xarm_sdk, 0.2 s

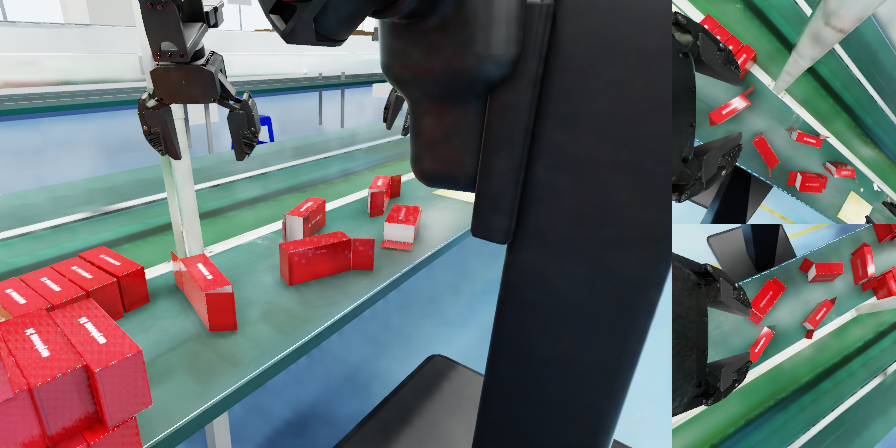R 272 -274 193, 18 27 -95, 87 -49 2, 68. L 268 228 212, 23 -27 -94, -77 -64 0, 82. Camera -286 584 375, 60 -70 -38, -76 -65 1
right.set_servo_cartesian([271.9, -273.7, 192.9, 178.8, -18.9, 61.0])
right.set_gripper_position(699)
left.set_servo_cartesian([268.0, 228.4, 211.6, -179.9, -20.4, -50.0])
left.set_gripper_position(850)

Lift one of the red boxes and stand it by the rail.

right.set_servo_cartesian([279.8, -241.0, 183.9, 179.2, -18.0, 67.8])
right.set_gripper_position(701)
left.set_servo_cartesian([268.0, 228.5, 211.5, -179.8, -20.4, -49.9])
